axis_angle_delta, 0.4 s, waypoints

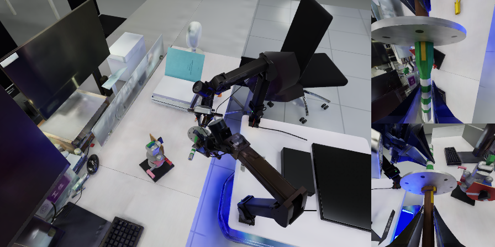R 279 23 219, -1 86 -51, 100 -3 -6, 18. L 283 148 243, 68 -16 -72, -70 18 -69, 18. Camera 201 627 1023, 16 -60 -79, -97 -26 0

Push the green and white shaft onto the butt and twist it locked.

right position: 0.2 0.3 0.3; rotation: 0.32 -0.93 -0.19 2.2; gripper: 3.1
left position: 0.0 0.0 0.2; rotation: -0.83 0.22 0.51 0.7; gripper: 0.0
